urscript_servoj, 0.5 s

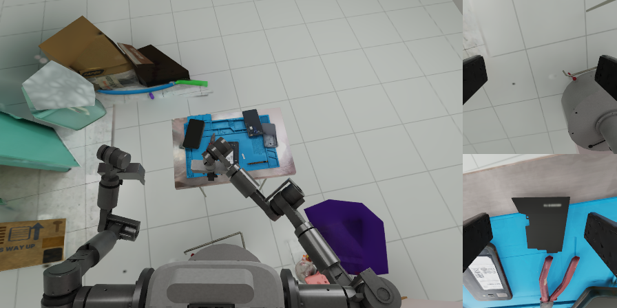R joints 163 -116 -132 -33 25 93 -135, 541 52 36, 21 0 -98, 3 100 1, 79. L joints -118 -89 105 -109 -12 135 -21, 474 415 83, 0 -1 -100, -1 -100 1, 94. Camera 41 -35 1316, 42 0 -91, 0 -100 0
servoj([2.8446, -2.0201, -2.2969, -0.5707, 0.4388, 1.6315, -2.3485]) # right
rq_move(40) # right
servoj([-2.0620, -1.5492, 1.8355, -1.9024, -0.2111, 2.3616, -0.3717]) # left
rq_move(0) # left

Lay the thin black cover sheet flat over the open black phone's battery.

servoj([2.8485, -2.0207, -2.3754, -0.5342, 0.5096, 1.5831, -2.3270]) # right
rq_move(75) # right
servoj([-2.0638, -1.5462, 1.8328, -1.9030, -0.2130, 2.3638, -0.3698]) # left
